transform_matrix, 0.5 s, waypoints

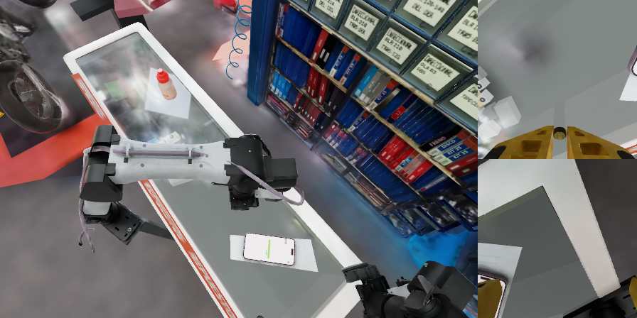R 198 -367 123, -1 0 -100, -65 -76 0, 93. L 250 -11 114, -2 2 -100, -79 -62 0, 7. Camera 120 -89 724, 33 22 -92, 56 -83 0
right matrix: 0.762 -0.648 -0.010 0.198 -0.648 -0.762 0.004 -0.367 -0.010 0.003 -1.000 0.123; gripper: 0.093
left matrix: 0.617 -0.786 -0.019 0.250 -0.786 -0.618 0.021 -0.011 -0.028 0.002 -1.000 0.114; gripper: 0.007

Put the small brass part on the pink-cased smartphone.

right matrix: 0.763 -0.646 -0.008 0.198 -0.646 -0.763 0.003 -0.368 -0.008 0.003 -1.000 0.123; gripper: 0.094
left matrix: 0.387 -0.922 0.003 0.184 -0.922 -0.387 -0.011 -0.130 0.011 0.001 -1.000 0.103; gripper: 0.004
